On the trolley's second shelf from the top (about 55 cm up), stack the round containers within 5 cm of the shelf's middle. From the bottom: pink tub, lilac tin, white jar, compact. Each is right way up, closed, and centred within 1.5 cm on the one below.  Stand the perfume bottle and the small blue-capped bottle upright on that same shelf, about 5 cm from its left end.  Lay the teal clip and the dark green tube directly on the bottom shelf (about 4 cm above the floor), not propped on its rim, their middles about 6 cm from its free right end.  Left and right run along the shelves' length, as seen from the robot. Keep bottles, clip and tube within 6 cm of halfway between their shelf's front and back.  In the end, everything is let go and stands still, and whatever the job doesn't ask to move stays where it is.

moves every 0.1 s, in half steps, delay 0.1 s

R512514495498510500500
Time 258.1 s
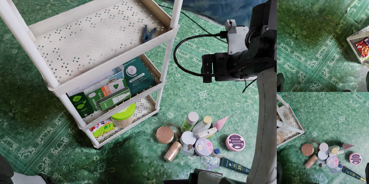C560 R558614332495589546600502506099 L392616325499589545600498506098

R523528489496522498500
R535550482496536498500
R547556474498550498500
R562574465496566498461
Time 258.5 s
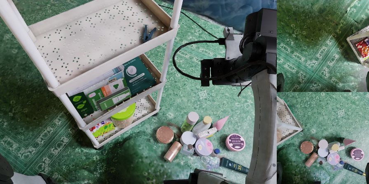C560 R560622330499591542600503497099 L392616325499589545600498506098

R570588461496576498461
R574602456496584498482
R576604454496588498500
R576604452498590496500
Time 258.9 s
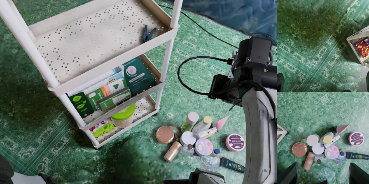C560 R569640325512593535593501464060 L392616325499589545600498506098

R577604450500592496500
R573608445500592494500
R571612443500592492500
R567612439500592490500
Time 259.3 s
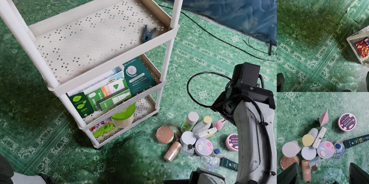C560 R580663317527594522565499424060 L392616325499589545600498506098

R567614435500592490500
R564612429501592488500
R562610427503590486500
R556610423503590484500
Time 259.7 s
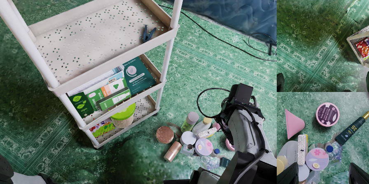C560 R589681310536593509532497405060 L392616325499589545600498506098

R554610419503588484500
R548608416501586482500
R544606416501582482500
R538592426501568482500
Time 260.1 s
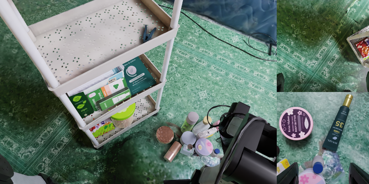C560 R597702299542591494489498401060 L392616325499589545600498506098

R533580434499556482500
R528562451497536486500
R526550461494522490500
R523532481498512492500
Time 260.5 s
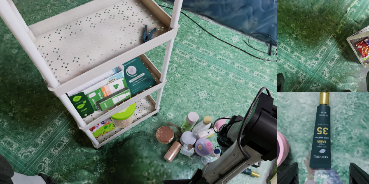C560 R601717291543589484464500407060 L392616325499589545600498506098

R520520497500506494500
R516506503500504494500
R516500503
R518496505502502494500
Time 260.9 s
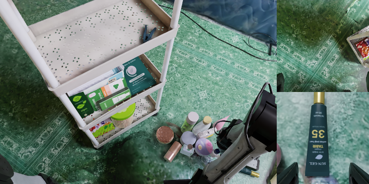C560 R602721289543588482462500408060 L392616325499589545600498506098

R518496505502502494500
R516496503
R514496503
R514496503
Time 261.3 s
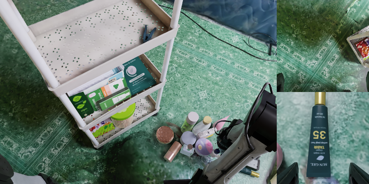C560 R603720289544588483461501408060 L392616325499589545600498506098

R512496503
R512496505
R512496505
R512496505
R512496505
R512496505
R512496505
R510496502
R508498500
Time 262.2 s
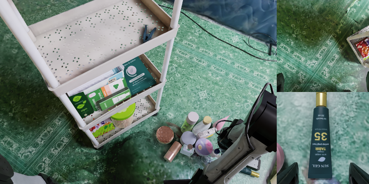C560 R603720290544588483461502408060 L392616325499589545600498506098

R504498500
hold
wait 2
R506504498
R508510498498502498500
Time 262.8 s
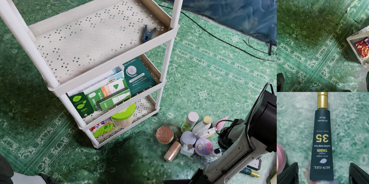C560 R604720290545588483461503408060 L392616325499589545600498506098

R508514498
R508514496
R508514496498500498500
R508514494
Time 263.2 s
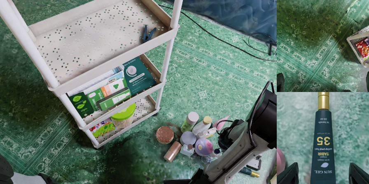C560 R605722290546587483460503408060 L392616325499589545600498506098

R506514494496500500500
R506514492
R506514494
R504516494
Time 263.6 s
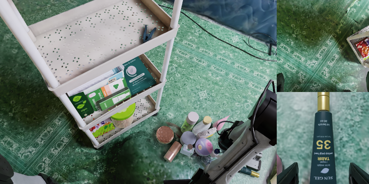C560 R607725290546587482460502408060 L392616325499589545600498506098

R502518496
R500518496
R500512496
R500512496500500504500
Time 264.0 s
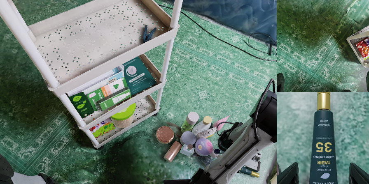C560 R607728289546587482460502408060 L392616325499589545600498506098

R500514496
R500518498
R496516500
R496516500502498506500
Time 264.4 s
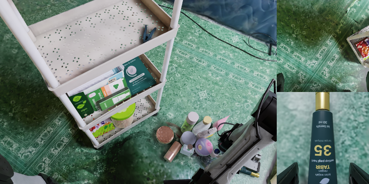C560 R608729289546587481460501409060 L392616325499589545600498506098

R498516498
R498518498
R494522498502498506500
R492522500502498506500
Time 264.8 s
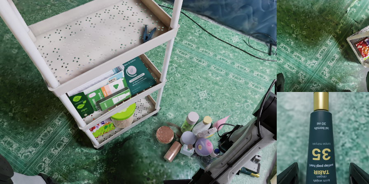C560 R609731288546587481459501409060 L392616325499589545600498506098

R492522502502498506500
R488522499502498506500
R486520499504498508500
R484518499504498508500
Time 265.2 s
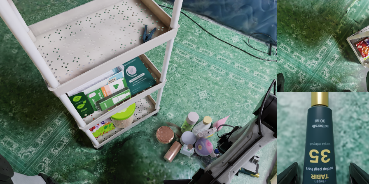C560 R608734287545587480460500408060 L392616325499589545600498506098

R482520499504498510500
R500500500500500500500
R500500500
hold
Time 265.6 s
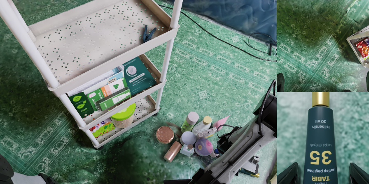C560 R609734288546586481460501409060 L392616325499589545600498506098

hold
R494502496
R494502496
R494502496500500502495
R494502496500500502495
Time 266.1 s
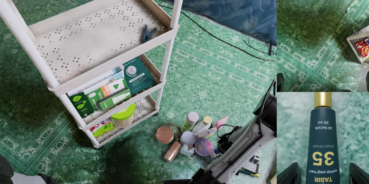C560 R609734288547586481460502408059 L392616325499589545600498506098

R494502496500500502490
R494502496500500502490
R494502496500500502490
R494502496500500502490
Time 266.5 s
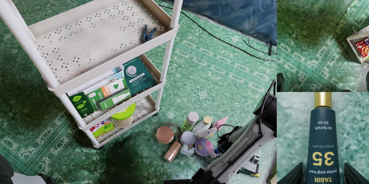C560 R609734288547586481460502409045 L392616325499589545600498506098

R494502496500500502490
R494502496500500502490
R494502498500500502490
R494502498500500502495
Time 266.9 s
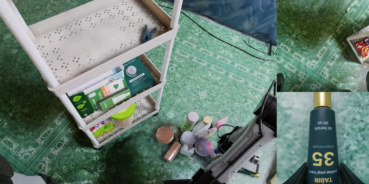C560 R609734288547586481459502409037 L392616325499589545600498506098

R496500500500500502495
R498482504500498500495
R500464508502498498505
R507438514504498496500
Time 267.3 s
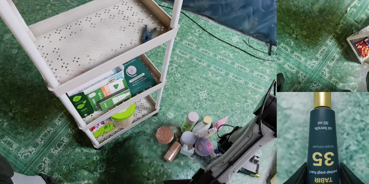C560 R609734288546587480459501409037 L392616325499589545600498506098

R515416523508498494500
R514398545510482496500
R511390563512468499500
R505384592516446503500
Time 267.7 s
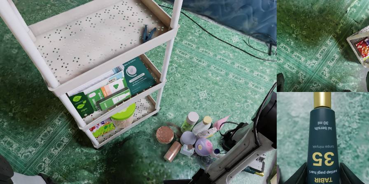C560 R609720289546587483463500407037 L392616325499589545600498506098

R500384618518430507500
R488394628517420511500
R483402633517416511500
R474408631517412513500
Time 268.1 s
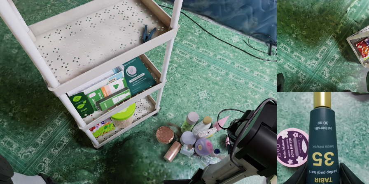C560 R607706301543590499492503400037 L392616325499589545600498506098

R464412626515412513500
R456416626515410513500
R452418624517410513500
R444436615513410517500
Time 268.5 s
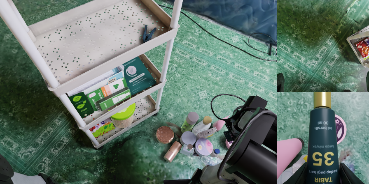C560 R600695318527595519537508407037 L392616325499589545600498506098

R436452611509410520500
R429462607509410522500
R423472602507412524500
R419476596507412524500
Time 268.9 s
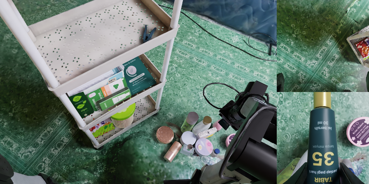C560 R590691330506597524570513430037 L392616325499589545600498506098

R417476598509412522500
R415480594509412522500
R412482590509412524500
R410486586509414524500
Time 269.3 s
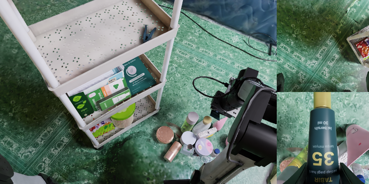C560 R579691341484597518590522463037 L392616325499589545600498506098

R406490583511414527500
R400492579511414527500
R396496577511414529500
R392498575511416529500
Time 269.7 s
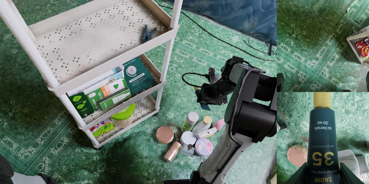C560 R568693349468595507595532497037 L392616325499589545600498506098

R388500573511416529500
R381504566511418531500
R375506564510418533500
R361512557510422535500
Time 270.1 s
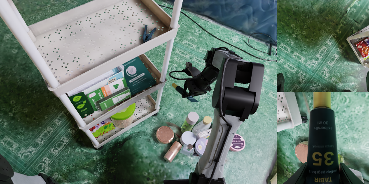C560 R552697357458590487583544534037 L392616325499589545600498506098

R349516555510424539500
R340516544510440541500
R334518536508456544500
R345518514500486544500
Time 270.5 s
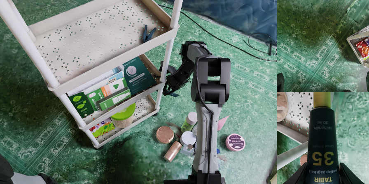C560 R531703363453583470558555560037 L392616325499589545600498506098

R358518501492510544500
R380486498492524542500
R396456493490530542500
R415458484486528535500
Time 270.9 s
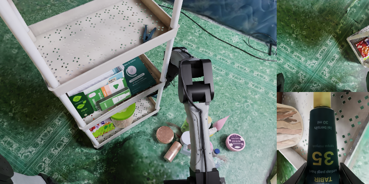C560 R513710364440574470548563561037 L392616325499589545600498506098

R421454484491522530500
R436478489495510520500
R453506488495498512500
R466500494498496510500
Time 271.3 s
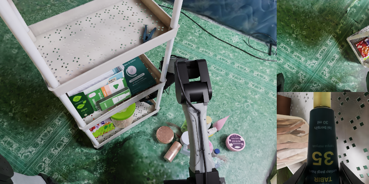C560 R506713360432568471548570553037 L392616325499589545600498506098

R474498499498498510500
R484486507501500512500
R489474515505502514500
R487472515505502514500
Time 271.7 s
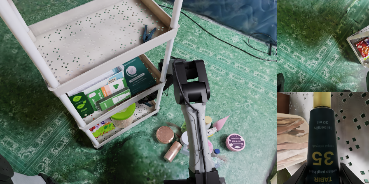C560 R505715359433568470548571552037 L392616325499589545600498506098

R485472513505502512500
R485474513505502512500
R485474511503502512500
R486474509503502512500
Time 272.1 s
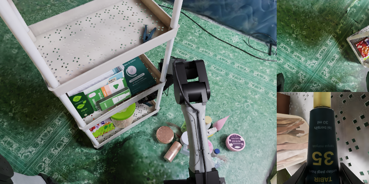C560 R505715359432567470547571553037 L392616325499589545600498506098

R486472509503502512500
R486472509503502512500
R486472509501502512500
R486474509501502512500
R485474511503502512500
R485474511503502512500
R485474511503502512500
R486474509503502512500
R486472509503502512500
R486472509501502512500
R486472509503502512500
R483474511503502512500
R486472509503502512500
R486472509503502512500
R486472509501502512500
R486472509501502512500
R483472511503502512500
R483474511503502512500
R483474511503502512500
R486474509503502512500
R469474511503496516500
R455474512505490522500
R455474516505492522500
R463478510503494518500
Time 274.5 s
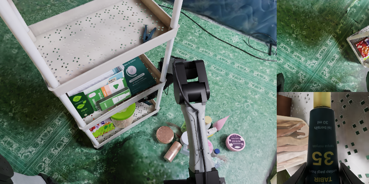C560 R504714361431566470545571555037 L392616325499589545600498506098

R482490501502496508500
R498502502502498500500
hold
R494498500
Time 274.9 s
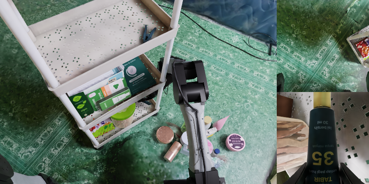C560 R504714361431566470543571556037 L392616325499589545600498506098

R490496500
R488494499
R488494499
R488494499500500506500
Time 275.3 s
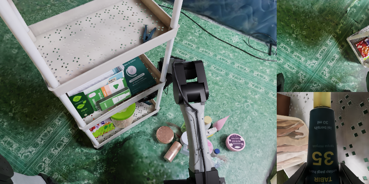C560 R504715361432567470544570556037 L392616325499589545600498506098

R488494499500500506500
R488494497500500506500
R488494497500500506500
R488492497498500506500
R488492495498500506500
R488492497500500506500
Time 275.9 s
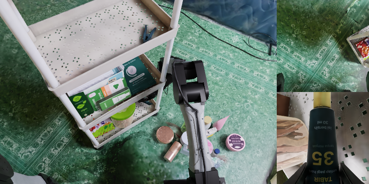C560 R504715361432567470544570557037 L392616325499589545600498506098

R488492497500500506500
R488492495498500506500
R488492497498500506500
R488492497498500506500
R488492499500500506500
R488492499500500506500
R488492497498500506500
R488492497498500506500
R488492499500500506500
R488492499500500506500
R488492497500500506500
R488490497498500506500
R488490497498500506500
R478470507504498510500
R465448518509496514500
R467448516509496514500
R471450519509498512500
R471452517507498512500
R471452517507498512500
R482472509504500508500
R494494500498502506500
R492492500
R488492497
R488492499
R488492497
R488492497
R488492497
R488492497
R488492497
R488492499
R488492497
R488492497
R488492497
R488492497
R488492499
R488492499
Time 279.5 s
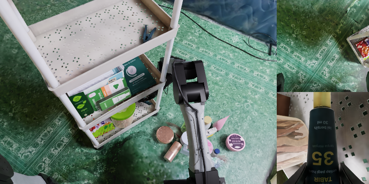C560 R504715361432567470544570557037 L392616325499589545600498506098

R490492500
R492494500
R492494500
R492494500
R492494500
R492494500
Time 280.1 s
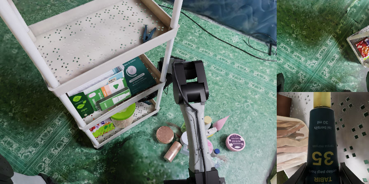C560 R504715361431566470543570557037 L392616325499589545600498506098

R494496500
R496496500
hold
hold
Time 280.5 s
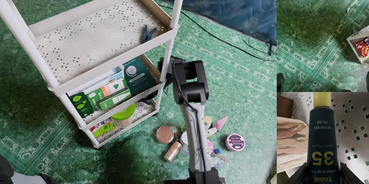C560 R503714361430565470542571556037 L392616325499589545600498506098

hold
R500498500500500500514
R500500500500500500512
R500500500500500500507
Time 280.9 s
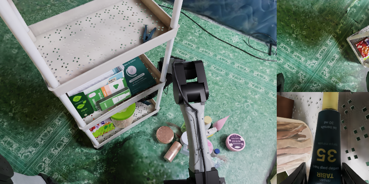C560 R503714361430565470542571556045 L392616325499589545600498506098

hold
hold
hold
hold
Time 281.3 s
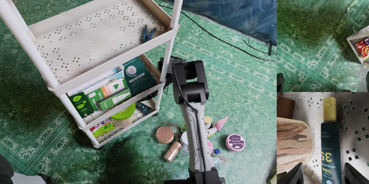C560 R503714361430565470542571556049 L392616325499589545600498506098

hold
hold
hold
hold
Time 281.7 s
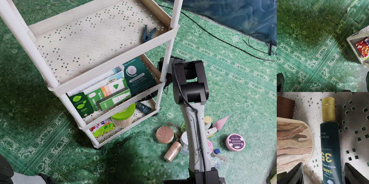C560 R503714361430565470542571556049 L392616325499589545600498506098

R513468519508498494500
R524436537516498493500
R534416548516496493500
R543402556520496495500
R559386567526498495495
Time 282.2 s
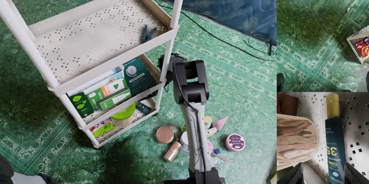C560 R505709361432565467543572554049 L392616325499589545600498506098

R569378565530500495495
R583358556539498490490
R594340545545496486490
R601334515547490482490
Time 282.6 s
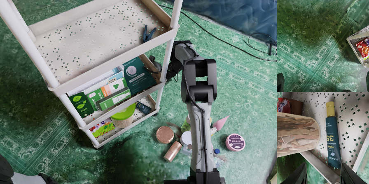C560 R515695367433568471545569557038 L392616325499589545600498506098

R603342491547486478490
R600350465547482476490
R597362449545480472490
R595366441548480470490
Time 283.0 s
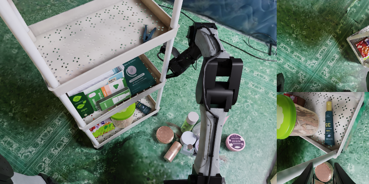C560 R530672366439578484548552571023 L392616325499589545600498506098

R593366434550480470490
R588364428554480469492
R582364424556480467494
R570364419558478463495
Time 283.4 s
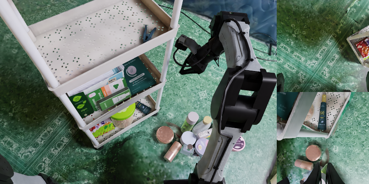C560 R543651357450587501547526584008 L392616325499589545600498506098

R560364419560478459495
R534364420562474455500
R512364422564474451500
R485354435567478447500
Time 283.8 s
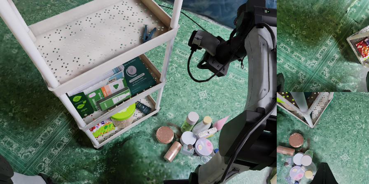C560 R551628345465590527539488591000 L392616325499589545600498506098

R466344448569486447500
R446348461568490451505
R441346469570494455500
R439354473570502463500
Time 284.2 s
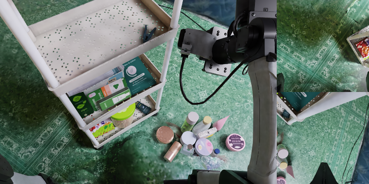C560 R541605338479580556518447583000 L392616325499589545600498506098

R441358479570508469500
R442380495561514475500
R445398509555520479500
R457432526541526484500
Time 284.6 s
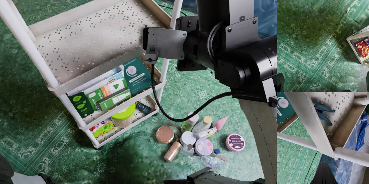C560 R522586336481559578500420561000 L392616325499589545600498506098

R462458536531530485500
R480496547513530489500
R494518548498528492500
R510510541494522498500
